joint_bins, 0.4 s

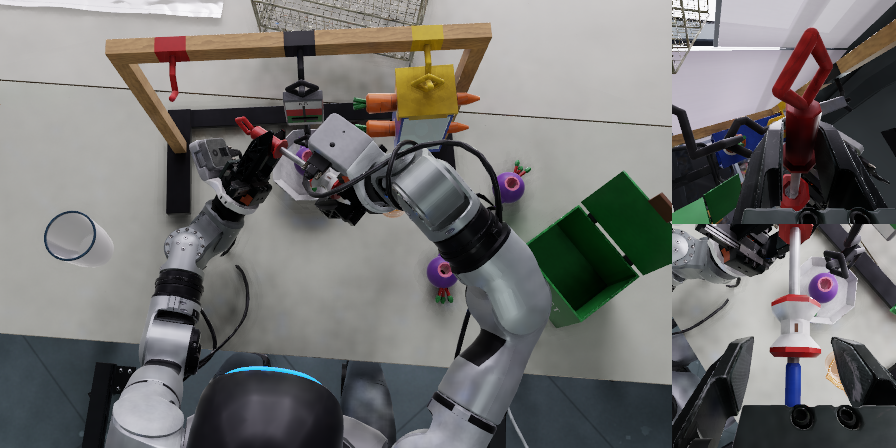R joints -103 -44 52 15 77 85 23, 320 -21 182, 18 48 -86, 84 -53 -12, 57. L joints -41 13 4 40 -96 41 -50, 382 67 170, 63 -48 61, -43 44 79, 18. Camera 86 -43 927, 24 2 -97, 10 -100 0

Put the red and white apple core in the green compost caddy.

123 135 141 139 131 118 129 185 128 128 128 128 128 128 128 2
